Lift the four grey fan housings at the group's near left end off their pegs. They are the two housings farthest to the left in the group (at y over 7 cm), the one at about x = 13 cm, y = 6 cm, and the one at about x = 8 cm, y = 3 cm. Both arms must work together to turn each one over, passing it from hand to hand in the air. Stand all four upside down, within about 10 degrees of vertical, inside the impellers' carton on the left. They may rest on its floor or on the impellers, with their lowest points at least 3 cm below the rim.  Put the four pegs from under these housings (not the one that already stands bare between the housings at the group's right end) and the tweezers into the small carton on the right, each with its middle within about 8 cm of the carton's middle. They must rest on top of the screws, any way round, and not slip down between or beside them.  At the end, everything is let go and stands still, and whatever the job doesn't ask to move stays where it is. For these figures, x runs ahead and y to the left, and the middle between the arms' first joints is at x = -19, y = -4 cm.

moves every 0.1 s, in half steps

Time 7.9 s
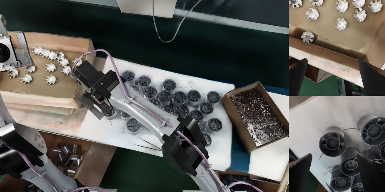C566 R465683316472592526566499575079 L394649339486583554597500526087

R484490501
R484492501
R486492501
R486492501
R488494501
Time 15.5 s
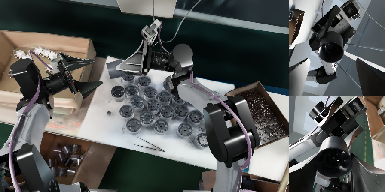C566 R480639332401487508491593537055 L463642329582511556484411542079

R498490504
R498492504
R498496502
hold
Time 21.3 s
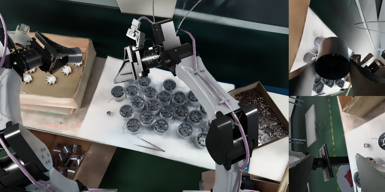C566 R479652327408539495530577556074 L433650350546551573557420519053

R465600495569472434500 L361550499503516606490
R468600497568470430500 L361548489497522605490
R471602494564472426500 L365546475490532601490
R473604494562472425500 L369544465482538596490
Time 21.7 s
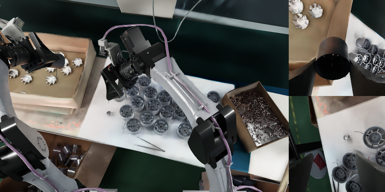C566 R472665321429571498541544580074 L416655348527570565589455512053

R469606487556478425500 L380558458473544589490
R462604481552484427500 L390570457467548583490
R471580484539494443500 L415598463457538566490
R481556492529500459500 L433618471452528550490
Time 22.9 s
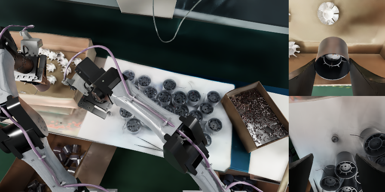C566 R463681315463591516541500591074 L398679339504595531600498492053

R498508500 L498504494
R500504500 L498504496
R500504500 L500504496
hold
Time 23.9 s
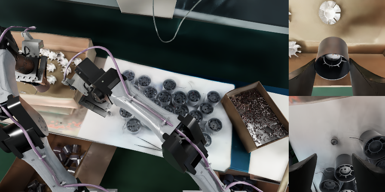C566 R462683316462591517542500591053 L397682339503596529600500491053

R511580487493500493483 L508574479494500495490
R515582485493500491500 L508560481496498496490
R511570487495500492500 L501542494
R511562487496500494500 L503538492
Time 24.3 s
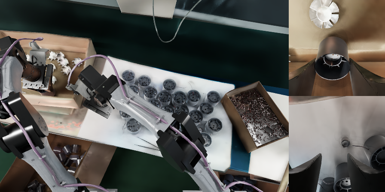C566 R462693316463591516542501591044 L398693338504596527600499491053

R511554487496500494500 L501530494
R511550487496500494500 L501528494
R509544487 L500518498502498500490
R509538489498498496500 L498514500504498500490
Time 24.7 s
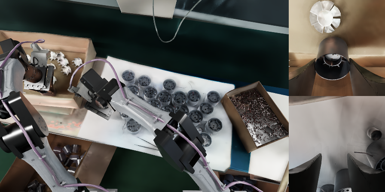C566 R462698316462591517542501591044 L398695338503596529600500491053

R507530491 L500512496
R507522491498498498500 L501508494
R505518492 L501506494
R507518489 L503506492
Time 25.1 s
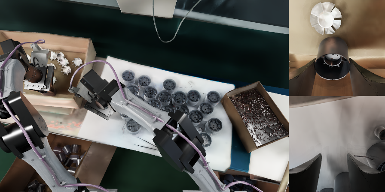C566 R461699316462591517542500591044 L398696339503596529600500491053

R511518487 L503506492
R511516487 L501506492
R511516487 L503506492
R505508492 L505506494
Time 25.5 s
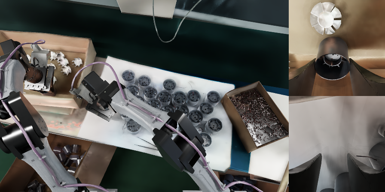C566 R463701315463591516542501591044 L398696339502595530600500491053

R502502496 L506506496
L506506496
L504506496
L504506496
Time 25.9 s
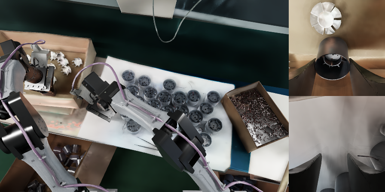C566 R463701315464592516542501591044 L398696339502595530600501491053

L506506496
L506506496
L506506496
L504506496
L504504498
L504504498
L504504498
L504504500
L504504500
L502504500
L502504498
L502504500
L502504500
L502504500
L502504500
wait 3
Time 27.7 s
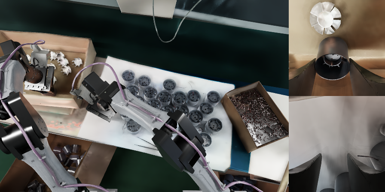C566 R463701315463592516542501591044 L398696339503595531600500491053

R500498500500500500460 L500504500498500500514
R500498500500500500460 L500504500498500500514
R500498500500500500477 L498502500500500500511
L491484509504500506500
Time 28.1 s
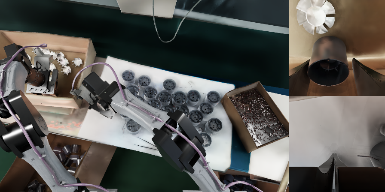C566 R463701315463592516542501591000 L400700336507596526600496492065

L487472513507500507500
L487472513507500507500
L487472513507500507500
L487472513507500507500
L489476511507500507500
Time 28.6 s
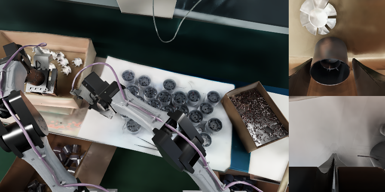C566 R463701315463592516542501591000 L399699337506596527600497492065

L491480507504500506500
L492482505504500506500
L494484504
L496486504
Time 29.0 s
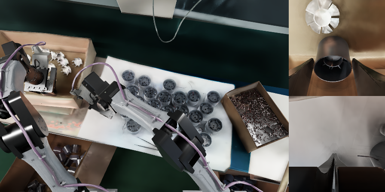C566 R463701315463592516542501591000 L398697338503596529600499492065

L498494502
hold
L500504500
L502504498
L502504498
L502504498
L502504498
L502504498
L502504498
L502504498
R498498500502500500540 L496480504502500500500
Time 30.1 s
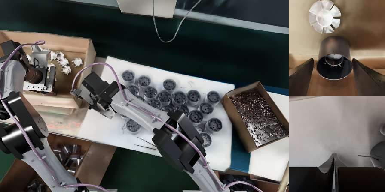C566 R463701315464592516542501591007 L398696338503595530600500492065

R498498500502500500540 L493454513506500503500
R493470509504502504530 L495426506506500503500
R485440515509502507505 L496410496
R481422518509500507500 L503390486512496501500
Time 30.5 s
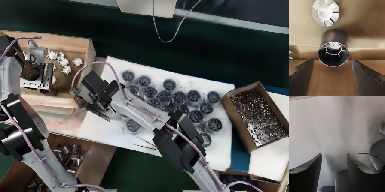C566 R463699315464592515542501591044 L398687337503595530600500492065

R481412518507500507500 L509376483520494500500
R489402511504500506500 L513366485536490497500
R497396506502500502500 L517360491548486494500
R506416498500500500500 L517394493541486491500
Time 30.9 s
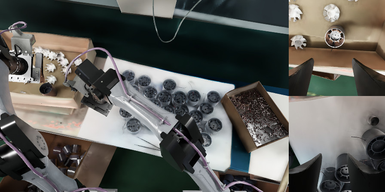C566 R463682315464592515542501591044 L399664336497587550600506496065

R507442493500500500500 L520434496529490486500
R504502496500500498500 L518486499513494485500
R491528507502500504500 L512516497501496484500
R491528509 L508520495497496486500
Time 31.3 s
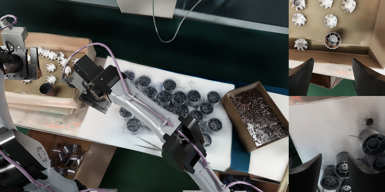C566 R462680315463591516542501591044 L401657336498581558600504498065

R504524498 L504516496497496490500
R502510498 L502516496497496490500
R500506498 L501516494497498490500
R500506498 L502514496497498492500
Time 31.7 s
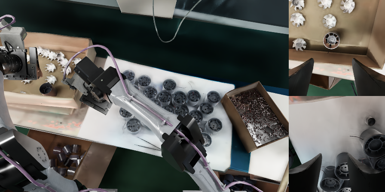C566 R463682315463592516542501591044 L401657336499581558600502499065

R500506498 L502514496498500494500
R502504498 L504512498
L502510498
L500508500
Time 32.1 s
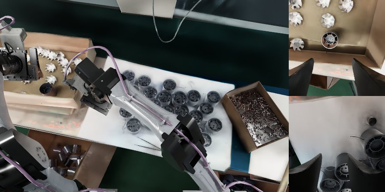C566 R463683315463592516542501591044 L402658336501581558600500499065

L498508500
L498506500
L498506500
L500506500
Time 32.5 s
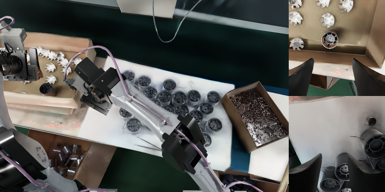C566 R463682315463592516542501591044 L402658336501581558600499500065

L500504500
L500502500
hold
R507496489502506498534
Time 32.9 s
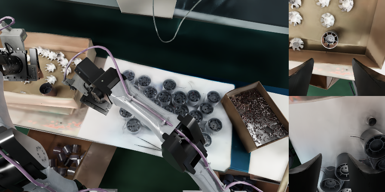C566 R463682315463592516542501591051 L402658336501582558600499500065

R512492479502512498534
R520488478508530501519
R521484482512546503500
R529482484516568503500
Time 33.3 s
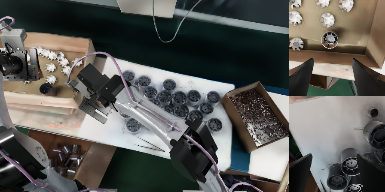C566 R465680311462590524552500585078 L402658336501582558600499500065

R533486489518582504500
R540488493520594504500
R542488497521600506500
R538486503523602508500
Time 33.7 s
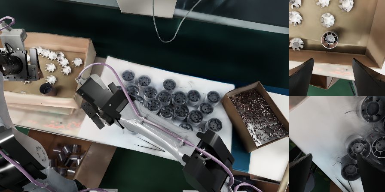C566 R470678307473586544582496557078 L402658336501582558600499500065

R535482509525604510500
R548488502527604508500
R568494492526606504500
R587506485529602506500
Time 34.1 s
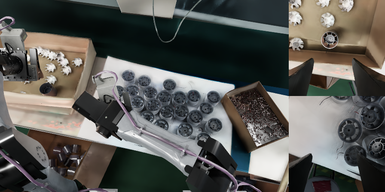C566 R477677304497582558599494514078 L402658336501582558600499500065

R595514484533600509500
R583520489531580509500
R560520497529560510500
R535512507523536506500
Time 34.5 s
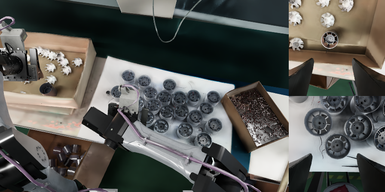C566 R489681299517577562597497477078 L402658336501582558600499500065

R517502511518522504500
R507494513514512501500
R505492512512508497500
R505494510512506497500
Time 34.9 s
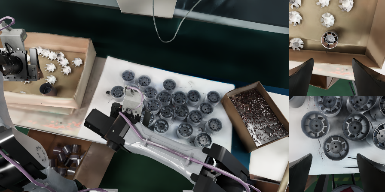C566 R490682300518575563596501471078 L402658336501582558600499500065

R505494510510504495500
R505498508508502495500
R504500506506502496500
hold
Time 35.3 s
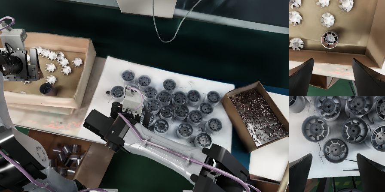C566 R491681301520572566595501470078 L402658336501582558600499500065

hold
R500504500
R500506498
R500506498
R500506498
R500506500
R500506500
R500506500
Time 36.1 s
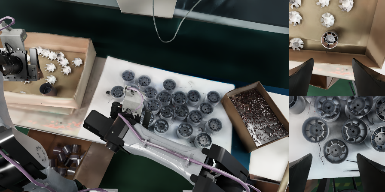C566 R491681301521572567595501470078 L402658336501582558600499500065

R500504500
hold
hold
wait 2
R506530498496500498500
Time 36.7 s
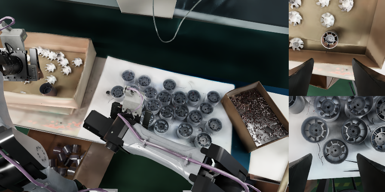C566 R491681301521572567595500470078 L402658336501582558600499500065

R514558495496500494500
R515570493496500494500
R515566493493500493500
R510548495
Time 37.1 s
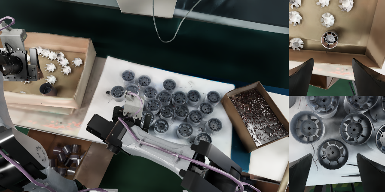C566 R492690300523572566595497470078 L402658336501582558600499500065

R506540498498500500500
R506534498
R506528498498500500500
R502518498500500502500
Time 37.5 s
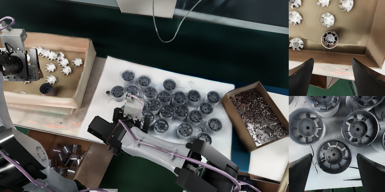C566 R491694301522572566595499470078 L402658336501582558600499500065

R500512500500500504500
R502510500
R504508500
R506508498
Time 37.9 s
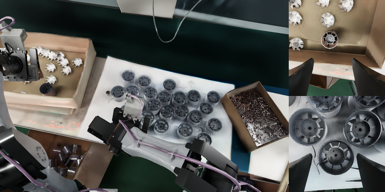C566 R490694301521572567595500470078 L402658336501582558600499500065

R506508498
R506508498
R506508498
R504506498
R502502498
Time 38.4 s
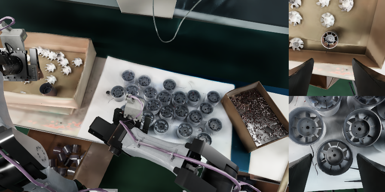C566 R491695301521572566595500470078 L402658336501582558600499500065

hold
hold
hold
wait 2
R500498500500500500460
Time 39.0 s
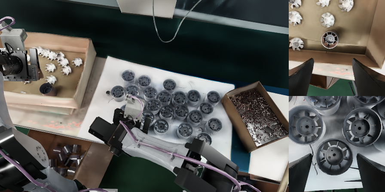C566 R491695300521572566595500470069 L402658336501582558600499500065

R500498500500500500460
R500498500500500500476
R500498502500500500482
R500498502500500500482
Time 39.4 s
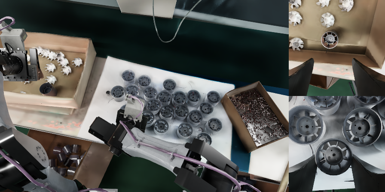C566 R491695300521572566595500470055 L402658336501582558600499500065

R500498500500500500481
R491468507504500506490
R483438511507500511490
R487404513507502511490 L510500499501496494513
R491372517507502513490 L520498496503494490513
R503368518507500517490 L540496503510488475508
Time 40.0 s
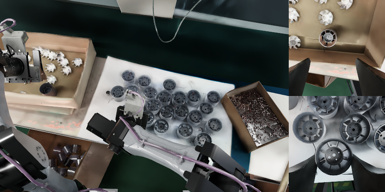C566 R492685301520572566595501469055 L403661335502583556600496502078

R519378516506496520490 L557486513517482462500
R510402529507482538490 L580468523528472446500
R492420543510468553490 L595450528533466435500
R490442543509458557490 L608440525532466423500
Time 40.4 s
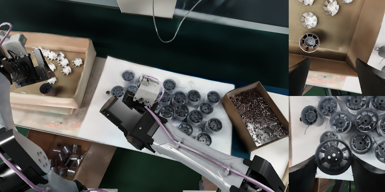C566 R492668309497568574592530476055 L411663337511575565595472516078

R487460533504450554490 L618438520529468413500
R476482528500444554490 L621436510522472408500
R466492525499440556490 L622434500516476402500
R457486520499438560490 L622428490512484401500
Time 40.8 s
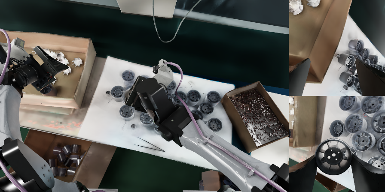C566 R492662320461554575579561497055 L425660340527559576571435526078

R453472514501436566490 L621424480508488399500
R445452517506434572490 L620424466500496398500
R443450515506434572490 L617424454494502398500
R447456508502434570490 L613426440488508399500
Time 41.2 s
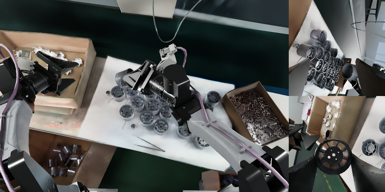C566 R487651331428520566547584526055 L441654336545541579532410528078

R452462502498434570490 L612428428480514399500
R460460497495436565490 L610428429476522404500
R465452495495440561490 L607428433474526410500
R475442488494448551490 L591436460478520434500
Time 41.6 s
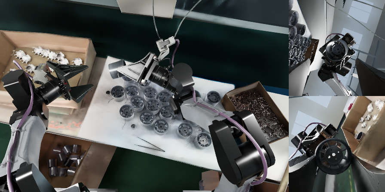C566 R482644335412485544506591542055 L456648328564522574493406534078

R483446483491456539490 L573446484482512453500
R489466485488470521490 L544458496490506475500
R493482491489480511490 L524470496493502485500
R496488496494488504490 L510478495497500492500
